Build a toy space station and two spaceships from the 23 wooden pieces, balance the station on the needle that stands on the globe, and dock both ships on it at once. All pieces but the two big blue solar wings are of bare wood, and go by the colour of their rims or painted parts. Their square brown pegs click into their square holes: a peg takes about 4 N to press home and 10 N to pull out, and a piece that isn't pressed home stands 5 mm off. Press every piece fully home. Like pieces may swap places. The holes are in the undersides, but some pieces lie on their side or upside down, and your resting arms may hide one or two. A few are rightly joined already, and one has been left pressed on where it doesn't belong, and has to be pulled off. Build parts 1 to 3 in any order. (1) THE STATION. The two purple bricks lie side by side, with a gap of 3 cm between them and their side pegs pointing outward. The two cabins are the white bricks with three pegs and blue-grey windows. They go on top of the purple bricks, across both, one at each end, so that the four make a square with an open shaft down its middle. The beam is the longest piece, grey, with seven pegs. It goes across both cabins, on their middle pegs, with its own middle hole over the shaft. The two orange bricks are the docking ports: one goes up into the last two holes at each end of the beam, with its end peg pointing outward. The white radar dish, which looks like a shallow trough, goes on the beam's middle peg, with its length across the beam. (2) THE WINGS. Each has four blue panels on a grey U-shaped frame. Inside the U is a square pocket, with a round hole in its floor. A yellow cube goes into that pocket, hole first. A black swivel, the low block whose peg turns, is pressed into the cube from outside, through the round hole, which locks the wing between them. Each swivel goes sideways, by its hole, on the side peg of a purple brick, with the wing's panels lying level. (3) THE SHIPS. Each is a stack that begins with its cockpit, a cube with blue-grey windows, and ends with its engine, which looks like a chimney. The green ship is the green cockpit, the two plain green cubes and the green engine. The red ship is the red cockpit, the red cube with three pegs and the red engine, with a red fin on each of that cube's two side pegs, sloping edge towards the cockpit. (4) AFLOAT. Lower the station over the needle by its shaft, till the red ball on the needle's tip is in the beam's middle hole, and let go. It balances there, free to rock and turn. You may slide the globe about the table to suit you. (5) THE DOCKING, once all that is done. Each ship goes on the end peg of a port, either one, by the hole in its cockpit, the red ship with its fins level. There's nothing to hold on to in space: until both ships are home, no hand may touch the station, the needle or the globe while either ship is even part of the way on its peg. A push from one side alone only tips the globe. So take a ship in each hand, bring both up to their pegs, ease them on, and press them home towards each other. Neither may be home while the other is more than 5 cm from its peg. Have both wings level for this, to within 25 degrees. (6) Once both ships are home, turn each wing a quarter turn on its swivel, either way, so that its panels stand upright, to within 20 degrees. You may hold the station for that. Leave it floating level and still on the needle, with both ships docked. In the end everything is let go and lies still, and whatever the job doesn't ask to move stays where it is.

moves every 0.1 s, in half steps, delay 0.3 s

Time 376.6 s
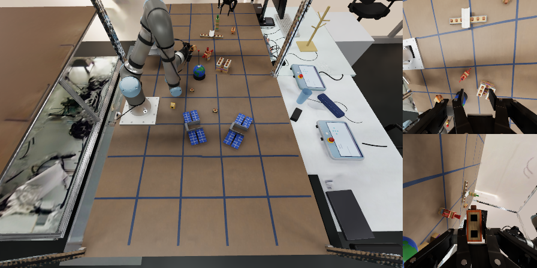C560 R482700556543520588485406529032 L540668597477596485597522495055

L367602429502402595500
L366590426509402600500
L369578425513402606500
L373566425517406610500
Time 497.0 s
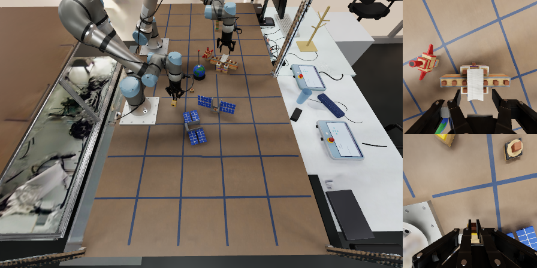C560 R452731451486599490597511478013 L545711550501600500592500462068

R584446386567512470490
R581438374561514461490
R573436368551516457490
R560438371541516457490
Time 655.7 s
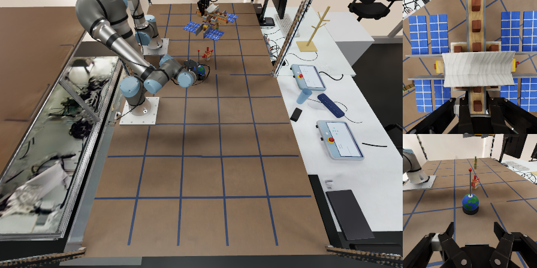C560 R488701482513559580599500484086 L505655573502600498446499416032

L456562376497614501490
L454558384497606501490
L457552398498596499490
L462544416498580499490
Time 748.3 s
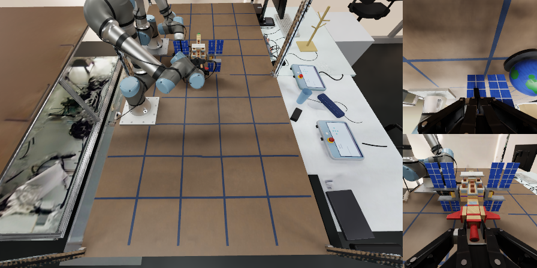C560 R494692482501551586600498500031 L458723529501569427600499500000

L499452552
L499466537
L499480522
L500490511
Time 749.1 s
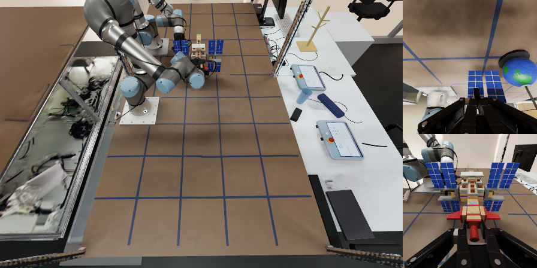C560 R494692482501551586600498500031 L458715536501569427600499500000

hold
hold
hold
hold
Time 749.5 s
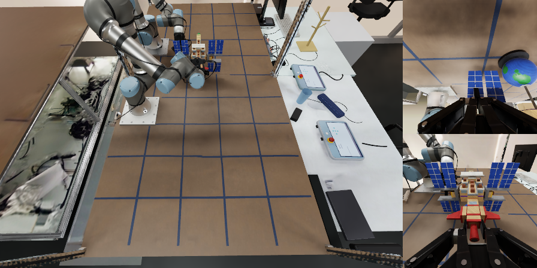C560 R494692482501551586600498500031 L458715537501569427600499500000

R500500500500500500525
R500500500500500500525
R500500500500500500524
R500500500500500500524
R500500500500500500524
R500500500500500500509
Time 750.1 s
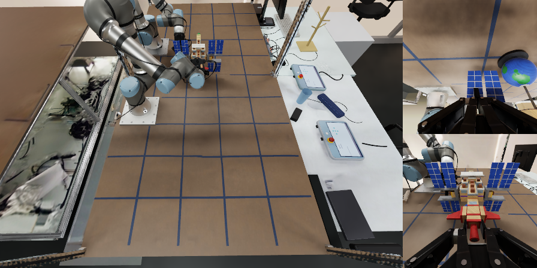C560 R494692482501551586600498500031 L459715537501569427600498500000

hold
hold
hold
hold
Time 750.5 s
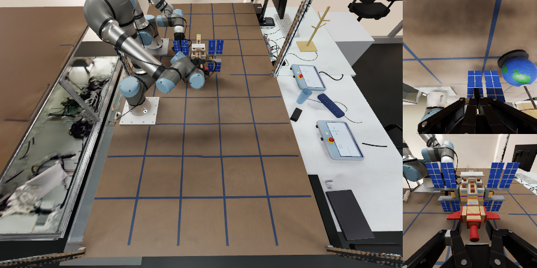C560 R494692482501551586600498500056 L459715537501569427600498500000

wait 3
R500482485 L498482519
R499462467 L499466537
R500444450 L498450554
R500432439 L500438565
R501438448 L499448552500500500540
R501448459 L499462537500500500540
R500460470 L500478520500500500540
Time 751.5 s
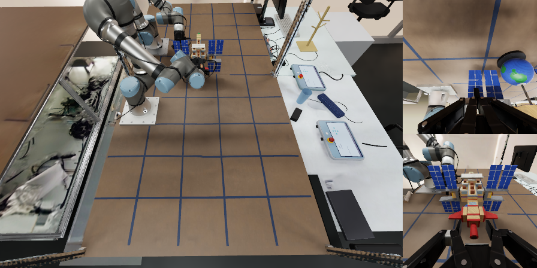C560 R494689479501551586600499500056 L458712540501569427600499500000

R499468478 L502488510500500500540
R499474482 L502494505500500500539
R499476487 L503498503500500500524
R500480489 L502498501500500500510
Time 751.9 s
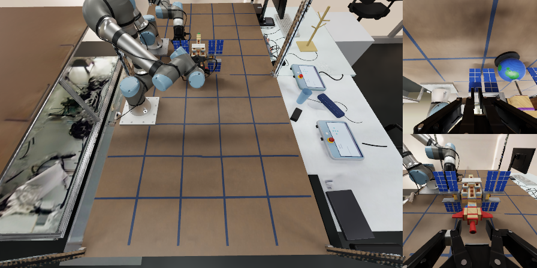C560 R494682473501551586600499500056 L458707545501569427600499500018

R500482489 L502500501500500500510
R500484489
R500484491
R500486491
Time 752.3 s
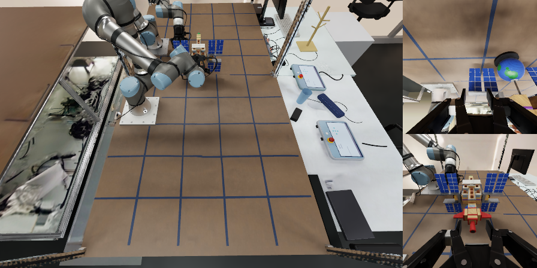C560 R494680472501551586600499500056 L458706546501569427600499500049

R501488494
R501488494
R501490494
R501490494
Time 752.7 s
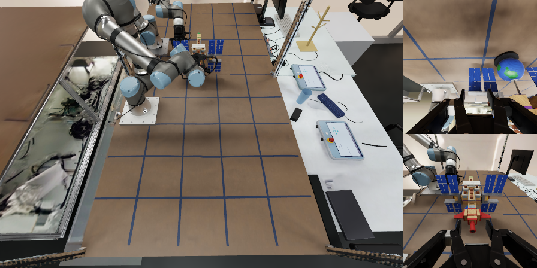C560 R494678471501551586600499500056 L458706546501569427600499500050

R501492494
R500492496
R500492496
R500492496
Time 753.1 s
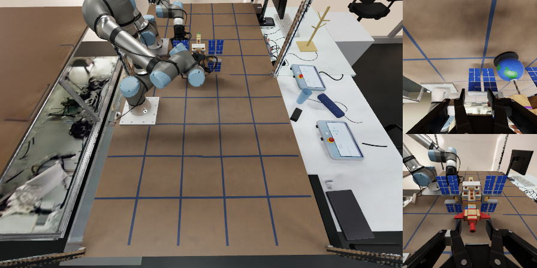C560 R494677470501551586600499500056 L458706546501569427600499500050

R500492496
R500492496
R500492496
R501492494
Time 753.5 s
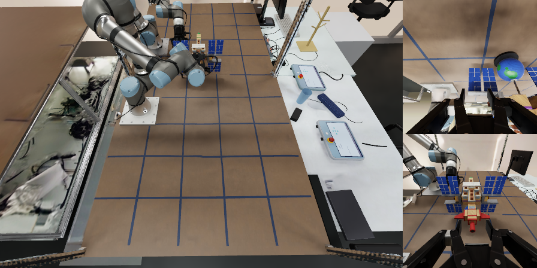C560 R494676470501551586600499500056 L458706546501569427600499500050

R500492496
R500494496
R501496498
hold
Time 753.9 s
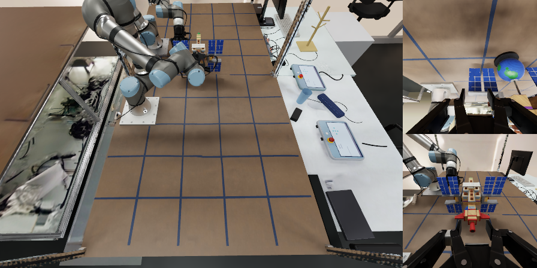C560 R494675469501551586600499500056 L458706546501569427600499500050

hold
hold
hold
hold
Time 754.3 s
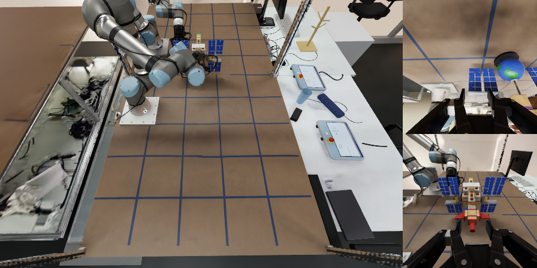C560 R494675469501551586600499500056 L458706546501569427600499500050

hold
hold
hold
hold
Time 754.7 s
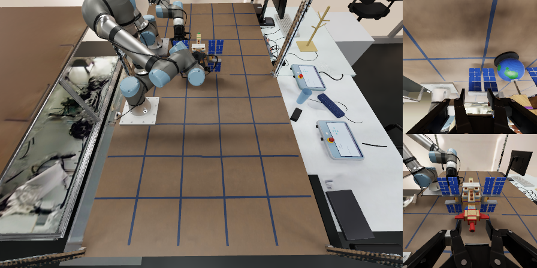C560 R494674469501551586600498500056 L458706546501569427600499500050

hold
hold
hold
hold
